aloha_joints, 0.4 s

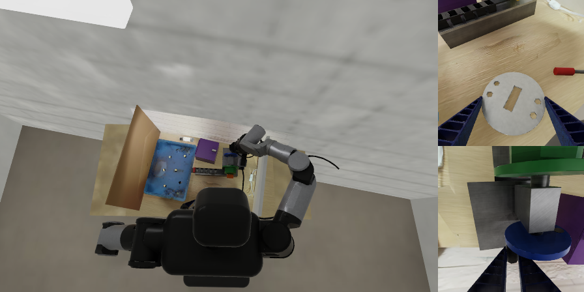R joints 94 -173 -86 -81 85 -52 -37, 433 -112 89, 0 16 -99, 2 99 16, 17. L joints -3 53 -92 -113 -77 52 -11, 131 82 11, 68 -50 -54, -60 -80 -1, 92. Camera 66 -12 1362, 30 0 -95, 2 -100 1
[-0.055, 0.919, -1.604, -1.968, -1.339, 0.902, -0.192, 0.89, 1.633, -3.012, -1.495, -1.413, 1.489, -0.901, -0.638, 0.16]

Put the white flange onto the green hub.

[-0.098, 1.022, -1.584, -2.358, -0.899, 1.005, 0.244, 0.58, 1.633, -3.012, -1.495, -1.413, 1.489, -0.901, -0.638, 0.00]
